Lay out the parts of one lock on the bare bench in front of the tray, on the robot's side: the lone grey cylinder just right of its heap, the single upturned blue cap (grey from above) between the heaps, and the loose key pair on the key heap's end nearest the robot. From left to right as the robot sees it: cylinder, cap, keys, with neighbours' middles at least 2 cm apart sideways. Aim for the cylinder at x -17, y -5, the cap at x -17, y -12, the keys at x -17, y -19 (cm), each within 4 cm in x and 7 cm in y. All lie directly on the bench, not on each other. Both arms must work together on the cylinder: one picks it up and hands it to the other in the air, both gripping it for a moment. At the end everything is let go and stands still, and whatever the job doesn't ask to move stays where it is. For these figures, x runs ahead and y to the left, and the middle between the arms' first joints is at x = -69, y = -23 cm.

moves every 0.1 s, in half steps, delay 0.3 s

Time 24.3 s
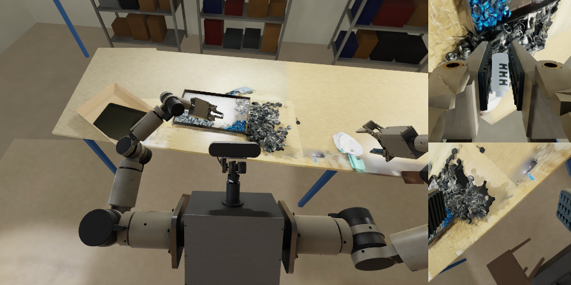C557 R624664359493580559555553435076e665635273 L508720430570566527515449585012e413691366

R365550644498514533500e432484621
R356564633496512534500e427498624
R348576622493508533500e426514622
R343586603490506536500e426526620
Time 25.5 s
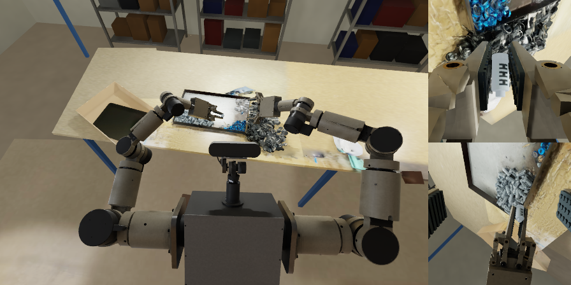C557 R533701425447565554490558419076e623641339 L508720430570566527515449585012e413690366

R466520496496500508500e485518513
R489508498e494506506
hold
hold
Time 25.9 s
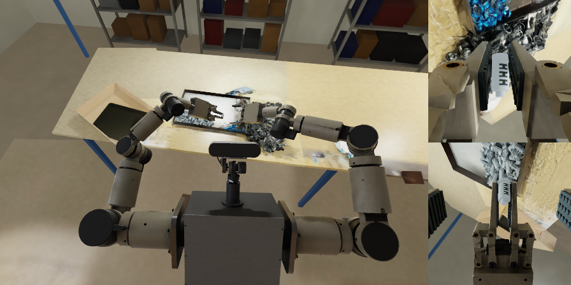C557 R517710425437561549483550415076e615648346 L508720430570566527515449585012e413690366

hold
hold
R495504503498500501460
R490508507500500500460
R490508507500500500461
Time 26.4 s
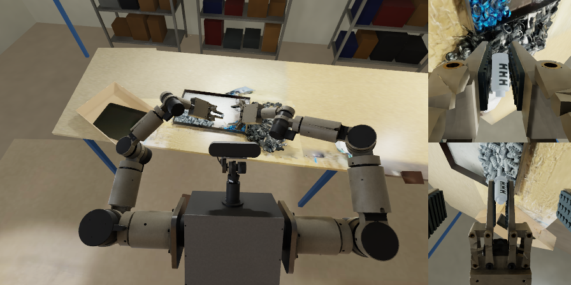C557 R516711425437560548483550415076e615649346 L508720430570566527515449585012e413690366

R492508506500500500480
R491508504500500500494
R493508504
R493506504e483498497
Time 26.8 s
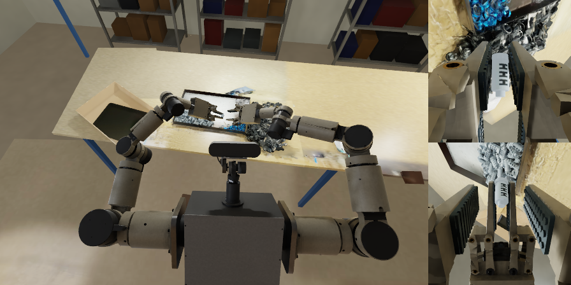C557 R514712426437560548483550415032e613651347 L508720430570566527515449585012e413690366

R492504503e482496495
R495502503
R495504503
R495504503
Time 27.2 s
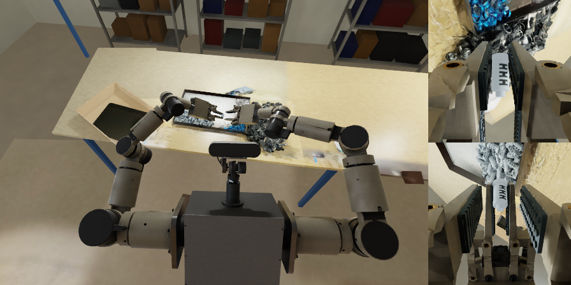C557 R513714427437561548482549415029e611651347 L508720430570566527515449585012e413690366

R495504503
R496504501
R496502501
R497502502
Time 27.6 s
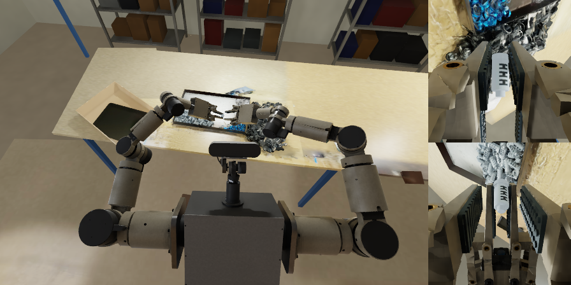C557 R512714428437561548482549415029e609652348 L508720430570566527515449585012e413690366

R497502502
R497502502e487496495
R497502502e487494495
R497502502
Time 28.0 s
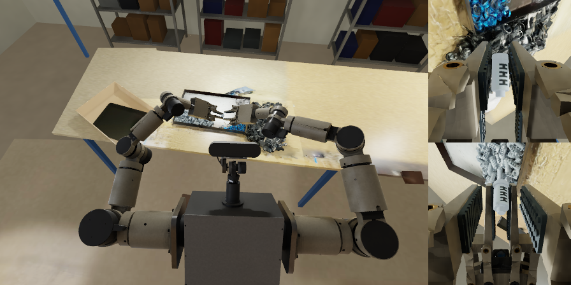C557 R511715428437561548482549415029e608653348 L508720430570566527515449585012e413690366

R497502502
R497502502
R496502501
R496504501
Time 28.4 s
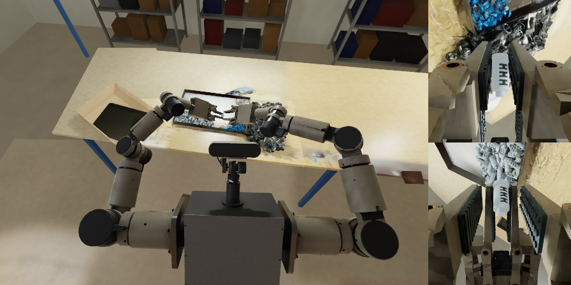C557 R510715429437561548482549415029e606652347 L508720430570566527515449585012e413690366

hold
hold
hold
hold
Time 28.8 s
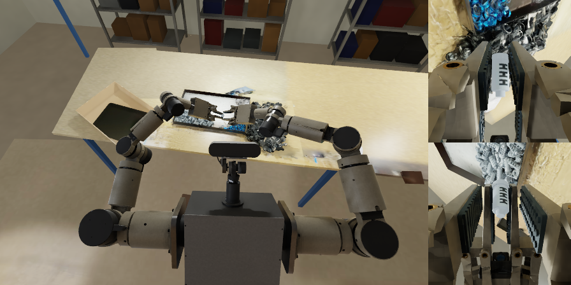C557 R510716429437561548483549415029e606653348 L508720430570566527515449585012e413690366

hold
R500500500500500500479
R500500500500500500479
R500500500500500500488
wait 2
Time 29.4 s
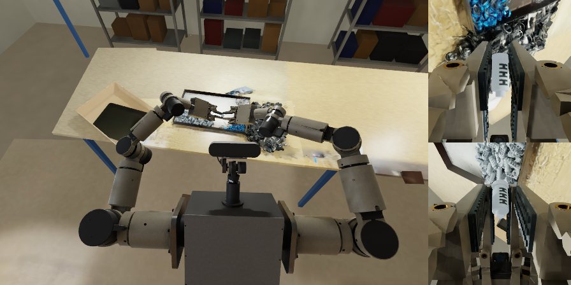C557 R510716429437561548483549415016e606653348 L508720430570566527515449585012e413690366

hold
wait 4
L500500500500500500519
L500500500500500500519
L500500500500500500514
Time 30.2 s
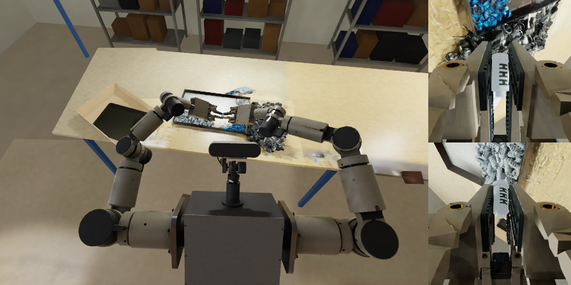C557 R510716429437561548483549415011e606653348 L508720430570566527515449585012e413690366

hold
hold
hold
hold
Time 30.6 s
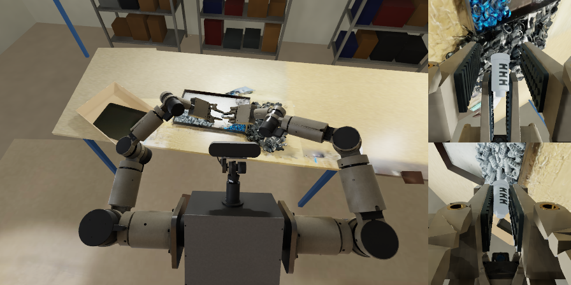C557 R510716429437561548483549415011e606653348 L508720430570566527515449585030e413690366

L492492496
L484484494
L481480493
L481480493
L482480495
L485478496
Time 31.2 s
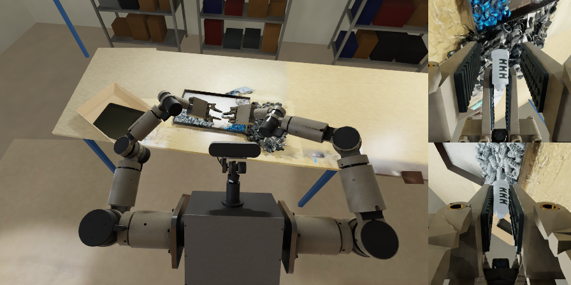C557 R510716429437561548483549415011e606653348 L506717429570566527515449585030e411690366

L487476495500500500518
L487476495500500500518
L488476496500500500512
L489476495
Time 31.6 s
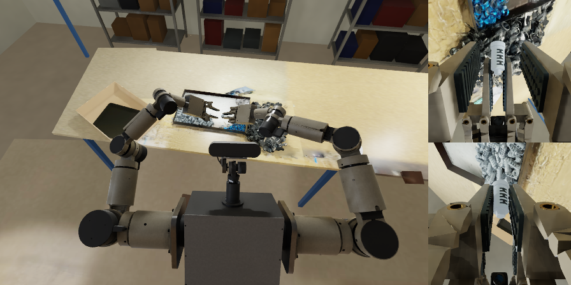C557 R510716429437561548483549415011e606653348 L502713428570566527516450585033e408687365

L489474495
L491474497
L489474498
L488476496
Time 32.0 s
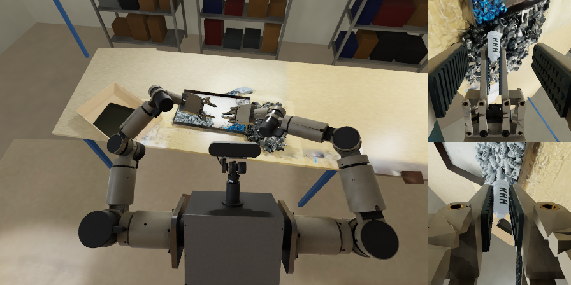C557 R510716429437561548483549415011e606653348 L500708427570566527516450585047e406685365

L493486497
L500496500
hold
hold
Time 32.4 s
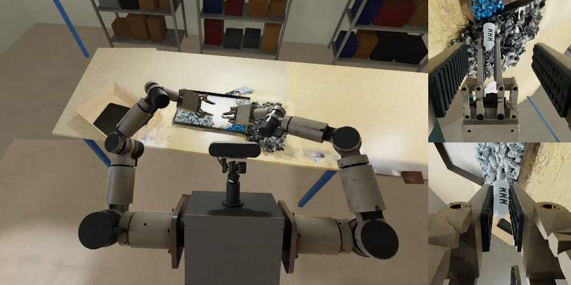C557 R510716429437561548483549415011e606653348 L498703426570566527516450585047e406682364

R500502500502498499500e501502502
R498508501507492493500e499506506
R495518503513486487500e496512508
R492526503519480482500e492518510
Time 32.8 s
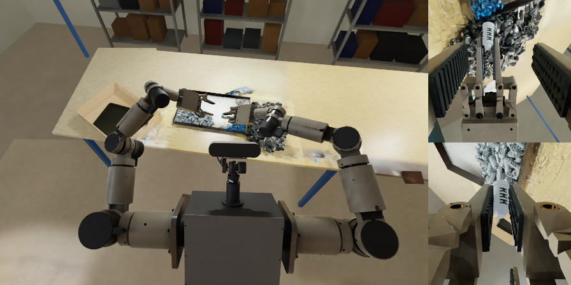C557 R510716429437561548483550415011e606653348 L498702426570566527515450585047e406681364

R489534502525474476500e492524513
R485540503531468472500e490530517
R481542501535464469500e488534518
R477546498537460465500e487536516
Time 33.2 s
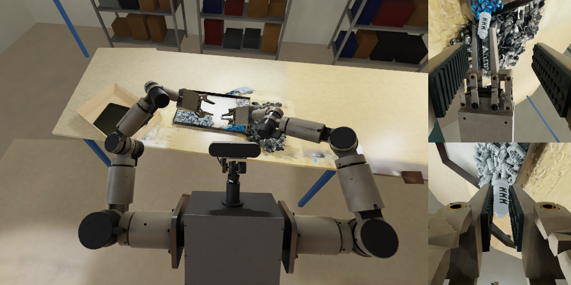C557 R508720429438562548500561421011e604656350 L498702426570566527515450585047e406681364

R474548498541456465500e484540516
R471548496543454464500e485544517
R466546492546450462500e484548516
R462544490548448463500e483548514
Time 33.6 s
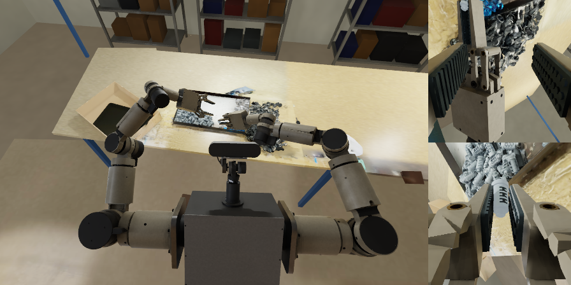C557 R504730430440564548537576446011e602664353 L498702426570566527515450585047e406681364

R459542486549450465500e483548511
R457536483547450466500e482548510
R455534480547450466500e481548508
R454528478548454470500e483546507
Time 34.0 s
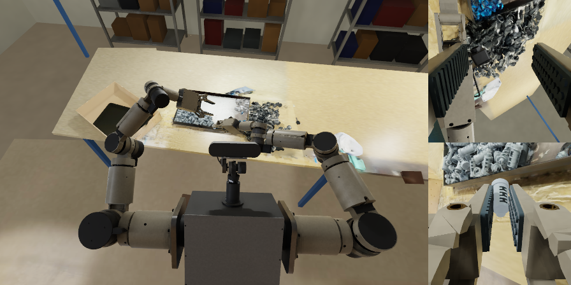C557 R497739428440563549571570496011e598674356 L498702426570566527515450585047e406681364

R456524477544456473500e486544504
R457522476543458474500e485540503
R460518476539462479500e487536502
R464514476535468481500e488532501
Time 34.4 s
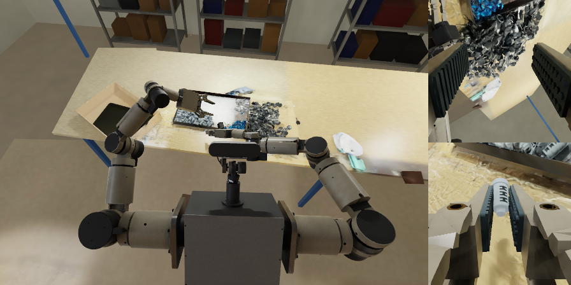C557 R487746424437561549578543546011e595684358 L498702426570566527516450585047e406681364

R468510478530474484500e490528499
R473508482524478489500e493522500
R482504488516484492500e496516501
R490502492509492496500e497510499
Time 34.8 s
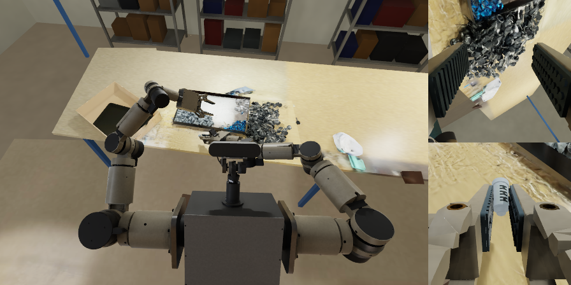C557 R479749419434557549566513574011e592691358 L498702426570566527516450585047e406681364

R495500496e500504500
hold
hold
hold
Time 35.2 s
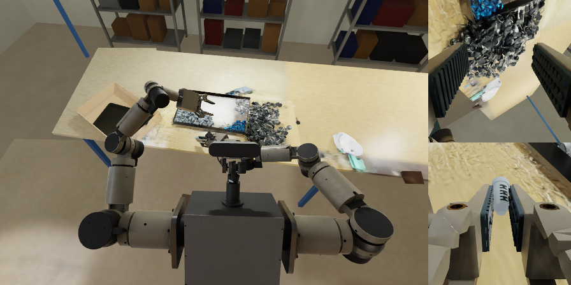C557 R476750417432555549559502581011e591694358 L498702426570566527516450585047e406681364

hold
R500510500
R500520500
R500522500e493498497
R499522498e491492497
R500516500
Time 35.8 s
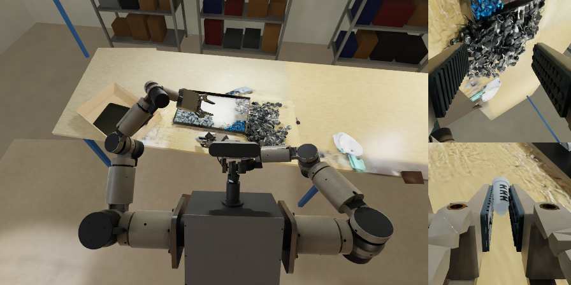C557 R476752416432555549559501581011e591695358 L498702426570566527516450585047e406681364

R500514500
R500510500
R500506500
R500504500e493488497
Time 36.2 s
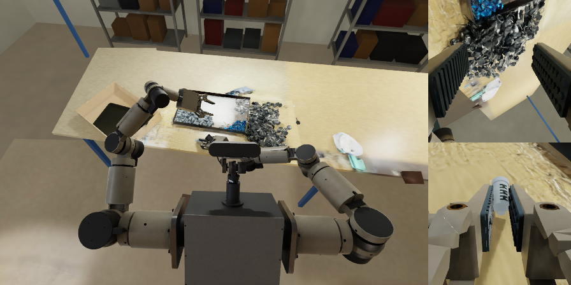C557 R476756416432555549559501581011e590695357 L498702426570566527516450585047e406681364

R500504500e492484496
R501502502502500499519
R500500500502500499519
R500498500500500500514
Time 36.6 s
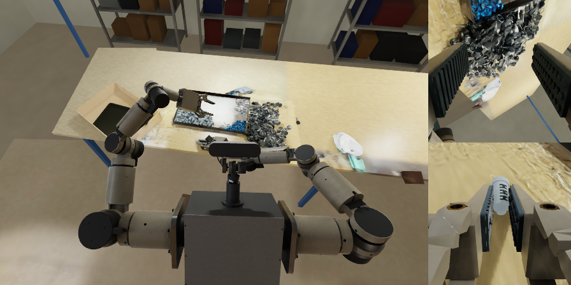C557 R476757416432555548559502581011e589695357 L498702426570566527516450585047e406681364

hold
hold
hold
hold
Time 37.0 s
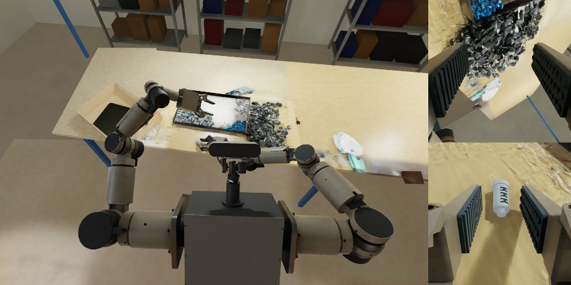C557 R476757416432555549559501581029e589694357 L498702426570566527516450585047e406681364

R502490499
R505478497
R508474497500500500540
R508474497500500500540
R508474497500500500534
R506474498502500499516
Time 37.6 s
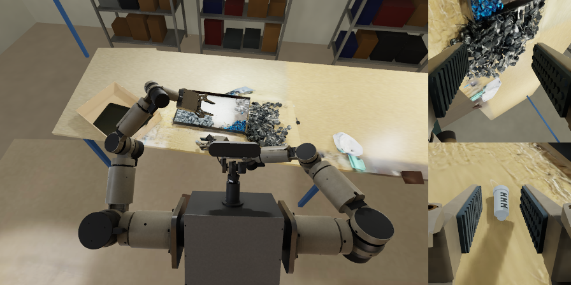C557 R476754416432555549559501581035e590692357 L498702426570566527516450585047e406681364

R506474498502500499506
R508474497
R504484499
R500496500
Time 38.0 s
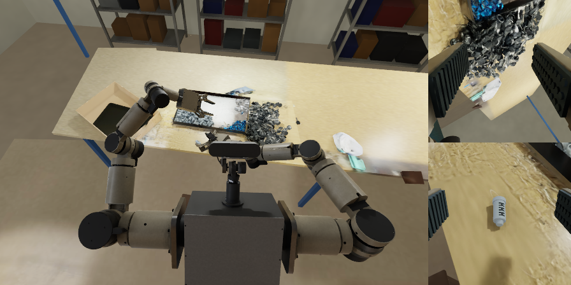C557 R478749415432555549559501581075e591686357 L498702426570566527516450585047e406681364

hold
hold
hold
R507498503497502499500e502494499
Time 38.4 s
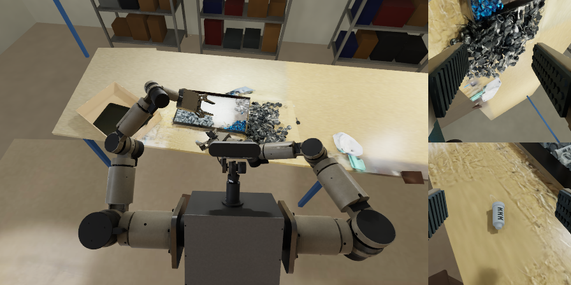C557 R478746415432555549559501581075e592683357 L498702426570566527516450585047e406681364

R523492513497508499500e509482499
R544482526496516498500e516468499
R568476534492522496500e524456496
R587470536489528495500e532444493
R604468533487534495500e534434487
R618468522486536493500e538428482
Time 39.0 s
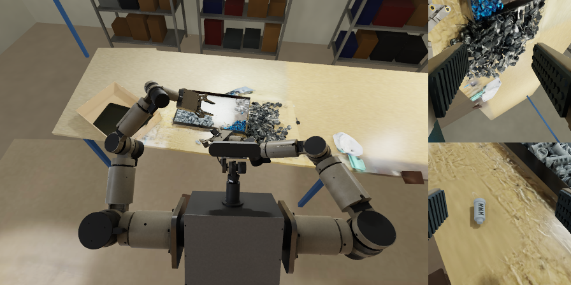C557 R486744419438558553566503575075e594678356 L498702426570566527516450585047e406681364

R631470508484538491500e541424475
R636472491483538490500e541424468
R635474474481538489500e540428463
R630478461481534489500e538432460
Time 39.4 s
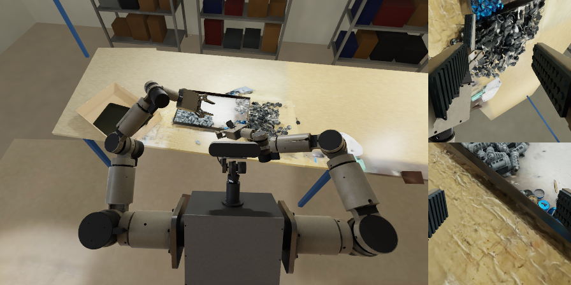C557 R510738424456567560584506555075e602664353 L498702426570566527516450585047e406681364

R619482451482530488500e535438459
R604486447483526490500e531448460
R582488447486522493500e527458465
R563490458489516495500e520470472
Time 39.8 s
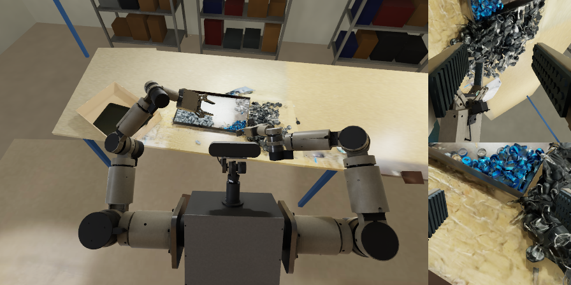C557 R539734418479579558596504529075e610649345 L498702426570566527516450585047e406681364

R534494475493508497500e512482482
R512498492e504494495
hold
hold
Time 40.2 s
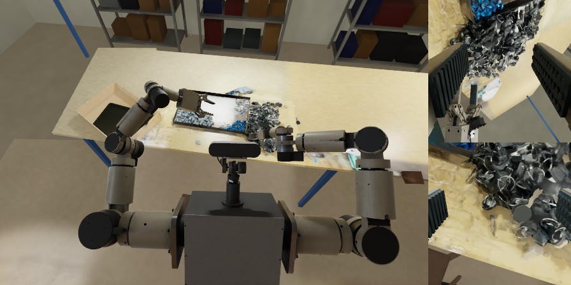C557 R555732408491585552599501514075e615641339 L498702426570566527516450585047e406681364

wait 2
L500502500503500501500e497502499
L502510503507504503500e501502502
L504520509510508508500e510502501
L508528512516510513500e517502500
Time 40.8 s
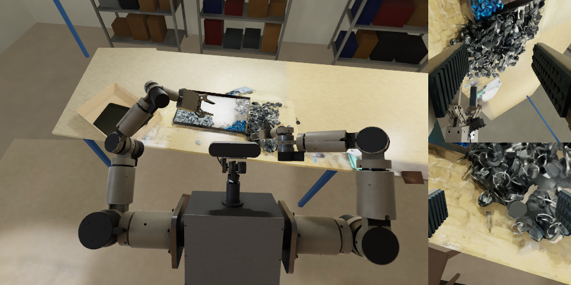C557 R556732407492585552599501514075e616641338 L498702426570566527516449585047e406681364

L510536515521514517500e520506501
L511542517523520520500e526506502
L512548518527522523500e529506500
L513552520532526526500e527510501
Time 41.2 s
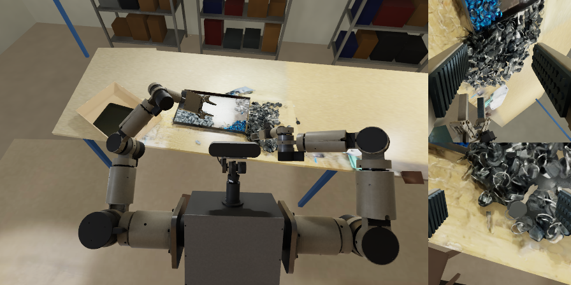C557 R556732407492585552599501514075e616641338 L499707428567569529525442578047e408682364

L513554520533530531500e533510499
L515556522533530531500e535510498
L513556520534532533500e532512498
L511554519535536534500e534514497
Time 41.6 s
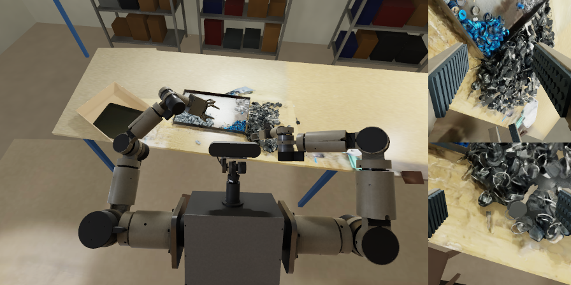C557 R556732407492585552599501514075e616641338 L501718432559574533550435557047e414684365

L512552518535538534500e534514497
L514550517533538535500e537512494
L513546515532538536500e539512493
L512542514532538536500e536512493
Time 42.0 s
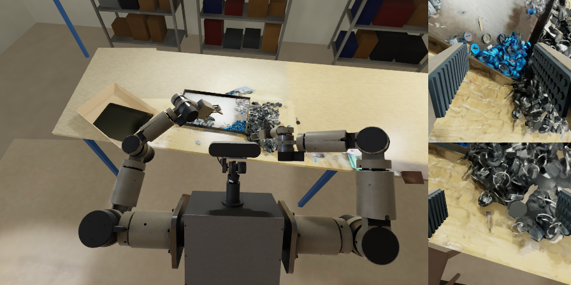C557 R556732407492585552599501514075e616641338 L503730437549578539577440522047e422686364

L512536514529538536500e532512493
L512532511527536533500e533512492
L513528508525532529500e524512493
L512524507521528527500e524510493
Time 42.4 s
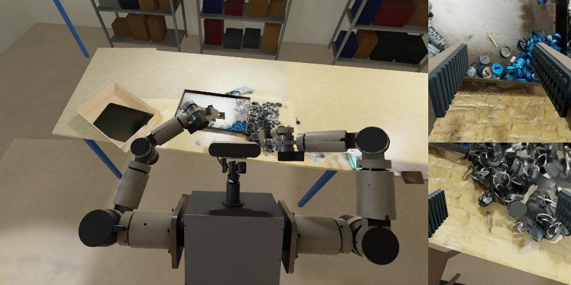C557 R556732407492585552599501514075e616641338 L505740441539580546592464484047e429689363

L511518505516524523500e522508493
L508516504512520518500e516508494
L507510503511514512500e508506497
L506506501506508508500e503504498
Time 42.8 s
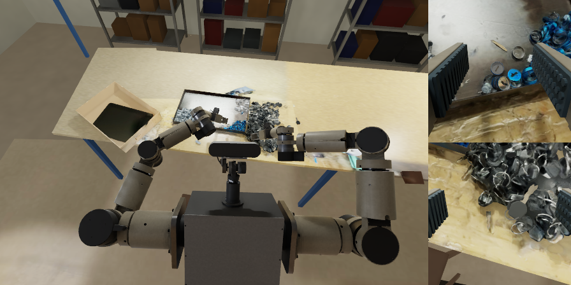C557 R556732407492585552599501514075e616641338 L507745444533579551590489459047e435691361

L503504501e503502498
hold
hold
hold
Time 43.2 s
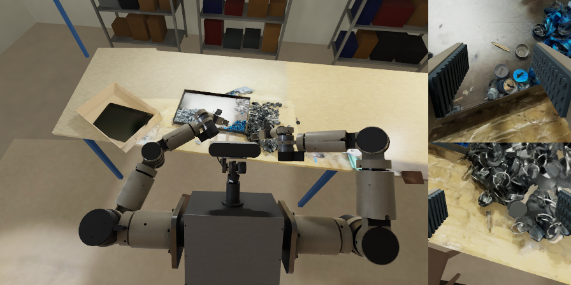C557 R556732407492585552599501514075e616641338 L508747445531579553587499451047e438692360

hold
hold
L498508504500500500478
L494516509500500500478
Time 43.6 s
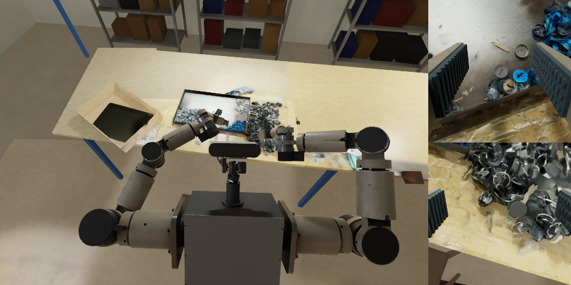C557 R556732407492585552599501514075e616641338 L508747445531579553587499450047e438692360

L492520510500500500485
L492520510
L492520510
L494520509
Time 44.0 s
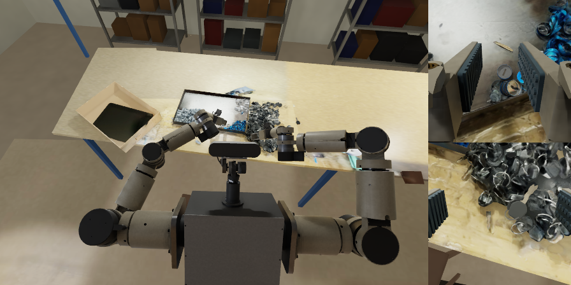C557 R556732407492585552599501514075e616641338 L507749446531579553587499450026e438693360

L496522505
L498524504
L498520501
L500514500
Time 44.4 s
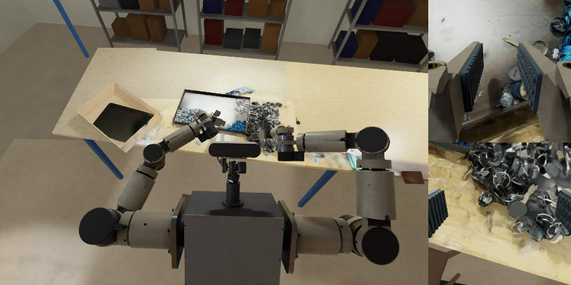C557 R556732407492585552599501514075e616641338 L506753448531579553587499450025e438696360

L500510500e506496498
L500508500
L498504501
L500504500
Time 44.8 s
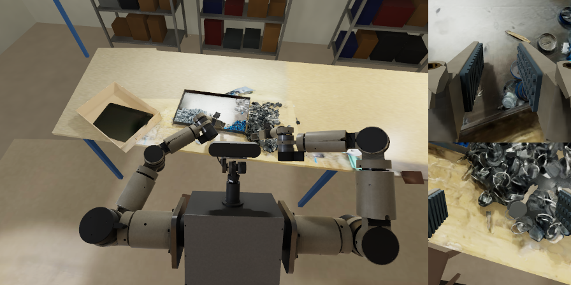C557 R556732407492585552599501514075e616641338 L506757448531579553587499450025e438698360

L496504505
L493504507
L493502507502502499500
L500500500500500500500
